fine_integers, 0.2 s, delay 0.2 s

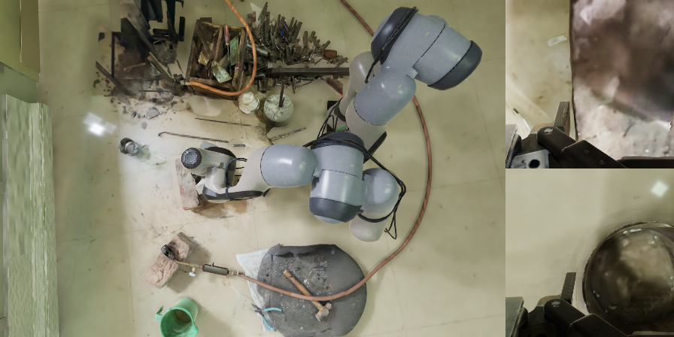R 136 48 23, -21 -12 -97, -50 87 0, 87. L 609 106 80, 0 -1 -100, 89 46 0, 88. Camera 408 217 1141, 1 -12 -99, -100 -7 0
13572,4758,2332,7453,-28072,914,8747,60907,10579,7992,16247,26862,-86,8800

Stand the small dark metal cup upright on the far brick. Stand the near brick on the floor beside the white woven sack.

13368,4617,2268,7488,-28017,953,8408,60797,10699,7949,16263,26870,-36,8408
